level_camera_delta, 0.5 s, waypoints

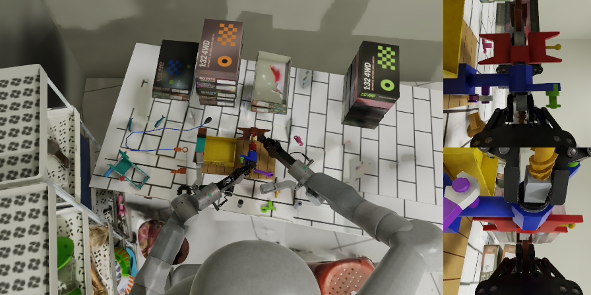R 157 1133 494, -71 3 71, -3 -100 1, 8. L 116 1131 393, 83 3 56, 2 -100 1, 18. Camera 1236, 1 93 38, 100 -2 0

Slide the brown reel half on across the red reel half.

R500500494500500500492 L499500501500500500499
